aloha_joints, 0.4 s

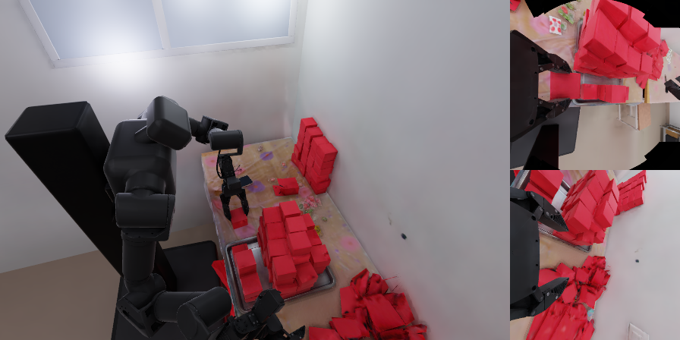R joints 13 -12 -45 -132 18 51 80, 378 -440 204, 75 31 -58, 39 -92 1, 108. L joints -40 36 -52 -141 66 88 8, 259 -29 144, 9 -53 -84, -99 -16 -1, 59. Camera 213 -674 1056, 13 70 -70, 98 -18 0
[-0.694, 0.620, -0.914, -2.459, 1.156, 1.543, 0.140, 0.54, 0.233, -0.210, -0.790, -2.312, 0.322, 0.890, 1.399, 1.00]

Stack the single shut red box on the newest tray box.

[-0.763, 0.341, -1.134, -2.203, 1.081, 1.493, 0.232, 0.52, 0.233, -0.210, -0.790, -2.312, 0.322, 0.890, 1.399, 1.00]
